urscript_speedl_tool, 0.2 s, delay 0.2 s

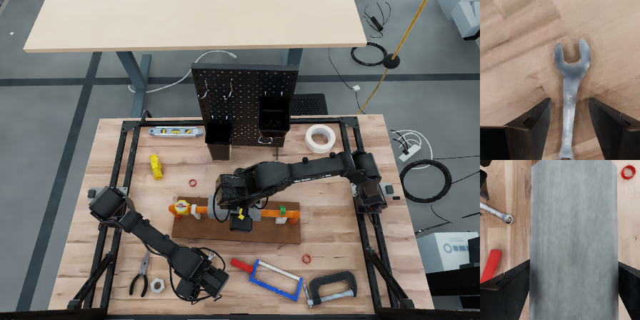R -39 858 266, -37 93 2, 6 0 100, 66. L -157 1015 91, 0 100 0, -88 0 47, 33. Camera 1029, -3 89 45, 100 3 0

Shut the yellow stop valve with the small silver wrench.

speedl(in_tool([0.000, 0.000, 0.000, 0.00, 0.00, 0.00]), a=5) # right
rq_move(89) # right
speedl(in_tool([0.000, 0.000, 0.000, 0.00, 0.00, 0.00]), a=5) # left
rq_move(255) # left
